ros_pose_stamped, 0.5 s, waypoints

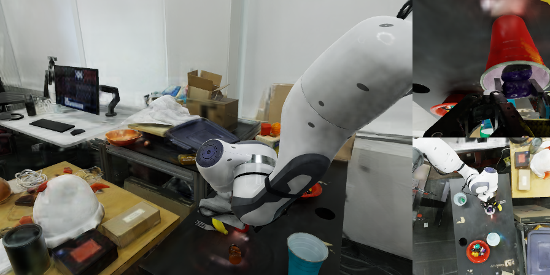R 671 69 105, 19 -62 -76, 95 30 0, 34. Camera 240 606 588, 71 -61 -35, -65 -76 1
pose: {position: {x: 0.6709, y: 0.0686, z: 0.1046}, orientation: {x: 0.556, y: 0.757, z: -0.205, w: 0.275}}
gripper: {position: 0.0339}

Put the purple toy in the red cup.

pose: {position: {x: 0.6694, y: 0.0697, z: 0.1075}, orientation: {x: 0.558, y: 0.758, z: -0.202, w: 0.271}}
gripper: {position: 0.0474}
